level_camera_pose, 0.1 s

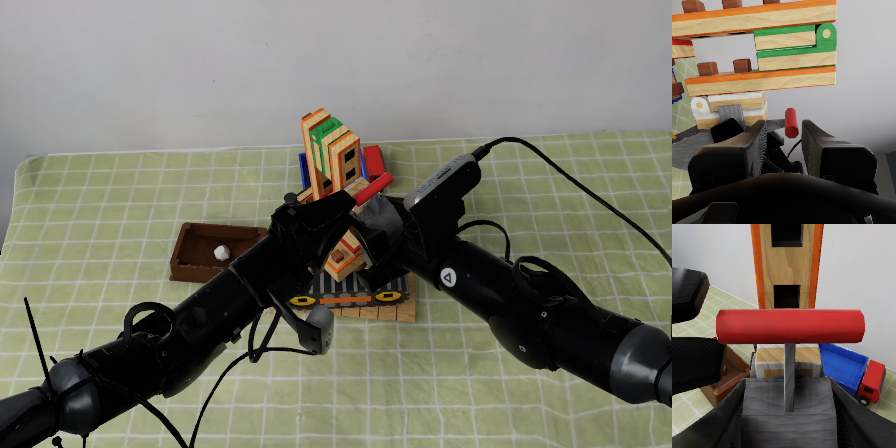R 15 482 319, -62 33 71, 75 -1 66, 41. L -17 434 292, 73 1 68, 7 -100 -6, 28. Camera 711, -4 84 54, 100 5 0
R504621330438533571575499566041 L496608323573501568507400494028

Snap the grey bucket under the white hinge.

R504621330438533571575499566034 L497608324573501568507400494029
